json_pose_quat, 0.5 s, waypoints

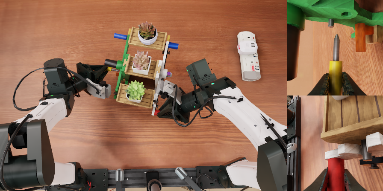R 204 -36 113, -15 77 -63, 87 -20 -46, 17. L 370 159 101, 60 -67 -44, -49 12 -86, 13. Camera 27 19 880, 30 0 -95, -3 -100 -1
{"right": {"position": [0.204, -0.036, 0.113], "rotation": [0.403, -0.759, -0.487, -0.158], "gripper": 0.017}, "left": {"position": [0.370, 0.159, 0.101], "rotation": [0.115, -0.414, 0.739, -0.518], "gripper": 0.013}}

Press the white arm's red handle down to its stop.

{"right": {"position": [0.210, -0.039, 0.096], "rotation": [0.348, -0.759, -0.514, -0.196], "gripper": 0.011}, "left": {"position": [0.369, 0.157, 0.102], "gripper": 0.000}}
